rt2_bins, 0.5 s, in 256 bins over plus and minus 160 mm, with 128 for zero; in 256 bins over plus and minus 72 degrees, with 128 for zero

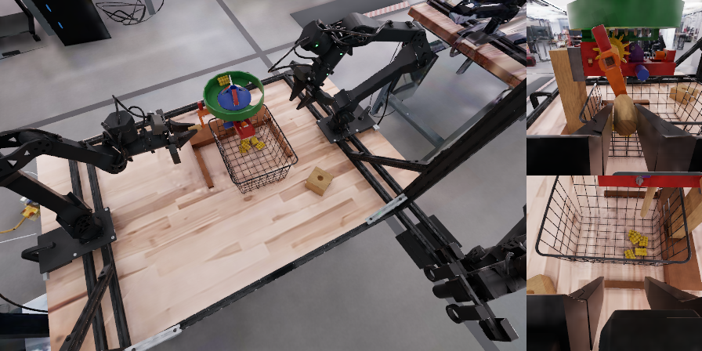R 31 -263 210, 1 59 -81, 100 1 2, 36. L 99 62 181, -3 -100 -8, -100 3 -3, 19. Camera -445 102 774, 44 -23 -87, -46 -89 1

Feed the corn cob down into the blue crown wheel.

0 128 128 128 128 128 128 138 135 128 126 128 128 128 255
